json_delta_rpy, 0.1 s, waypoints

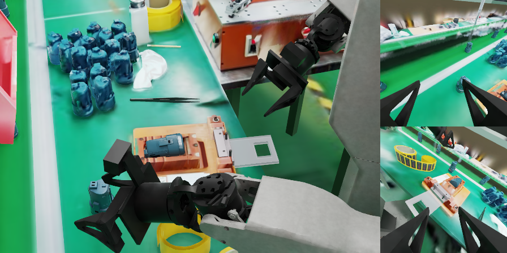R 280 -133 96, 47 79 -39, 87 -34 35, 59. L 447 238 143, 93 -1 -37, -1 -100 0, 89. Camera 149 657 755, 24 -69 -68, -94 -33 0

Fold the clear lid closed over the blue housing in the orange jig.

{"right": {"position": {"x": -19.6, "y": -13.4, "z": -23.0}, "rotation": {"roll": -3.7, "pitch": -6.1, "yaw": 4.6}, "grip": 0.67}, "left": {"position": {"x": -0.6, "y": -1.3, "z": -2.0}}}
